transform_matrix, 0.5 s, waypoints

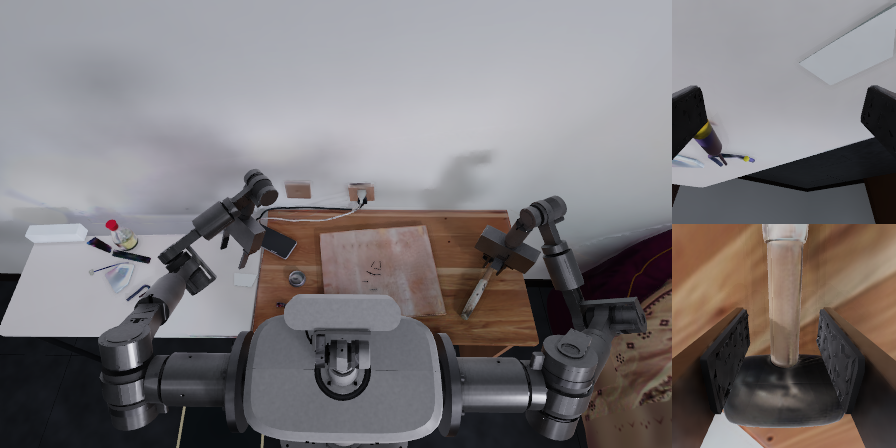R 430 -489 46, 0 0 -100, 55 84 -1, 39. L 452 371 77, -36 35 -87, -70 -71 0, 93. Camera -123 -4 1251, 51 3 -86, 2 -100 -2
right matrix: -0.835 0.550 -0.005 0.430 0.550 0.835 -0.003 -0.489 0.002 -0.005 -1.000 0.046; gripper: 0.039
left matrix: 0.613 -0.705 -0.357 0.452 -0.610 -0.709 0.353 0.371 -0.502 0.002 -0.865 0.077; gripper: 0.093

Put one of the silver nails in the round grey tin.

right matrix: -0.693 0.721 -0.004 0.423 0.721 0.693 -0.004 -0.389 0.000 -0.006 -1.000 0.075; gripper: 0.038
left matrix: 0.615 -0.702 -0.360 0.453 -0.612 -0.713 0.343 0.375 -0.497 0.009 -0.868 0.077; gripper: 0.094
